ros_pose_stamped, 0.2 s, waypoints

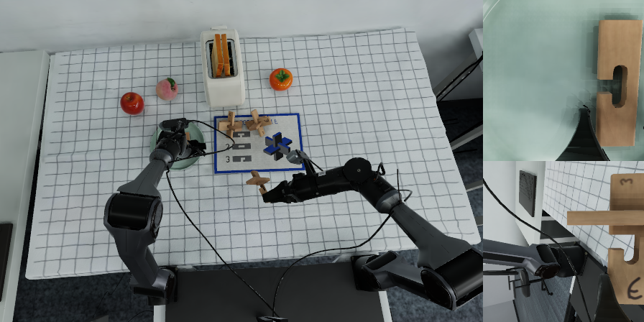R 192 -16 207, -8 87 -49, 17 -47 -86, 28. L 397 230 17, 22 0 -98, 8 -100 1, 45. Camera 42 58 974, 31 -1 -95, -6 -100 -1
right_pose: {position: {x: 0.1921, y: -0.0160, z: 0.2072}, orientation: {x: -0.859, y: -0.094, z: -0.006, w: 0.504}}
right_gripper: {position: 0.0283}
left_pose: {position: {x: 0.3971, y: 0.2305, z: 0.0174}, orientation: {x: 0.993, y: 0.043, z: 0.111, w: 0.003}}
left_gripper: {position: 0.0447}

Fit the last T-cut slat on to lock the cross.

right_pose: {position: {x: 0.1920, y: -0.0160, z: 0.2071}, orientation: {x: -0.858, y: -0.094, z: -0.006, w: 0.504}}
right_gripper: {position: 0.0000}
left_pose: {position: {x: 0.3971, y: 0.2305, z: 0.0174}, orientation: {x: 0.993, y: 0.045, z: 0.110, w: 0.003}}
left_gripper: {position: 0.0005}
